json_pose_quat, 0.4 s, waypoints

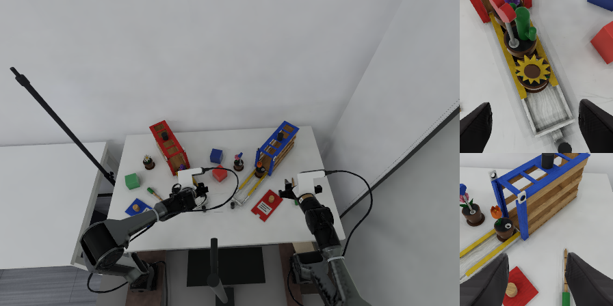R 253 -270 226, 82 7 -56, 9 -100 0, 45. L 283 122 129, 55 8 -83, 16 -99 1, 69. Camera -150 -37 1032, 56 -1 -83, -4 -100 -2
{"right": {"position": [0.253, -0.270, 0.226], "rotation": [0.018, -0.884, -0.039, -0.466], "gripper": 0.045}, "left": {"position": [0.283, 0.122, 0.129], "rotation": [0.020, -0.954, -0.078, -0.288], "gripper": 0.069}}

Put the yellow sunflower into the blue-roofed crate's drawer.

{"right": {"position": [0.253, -0.270, 0.227]}, "left": {"position": [0.336, 0.132, 0.049], "rotation": [0.017, -0.954, -0.079, -0.288], "gripper": 0.065}}
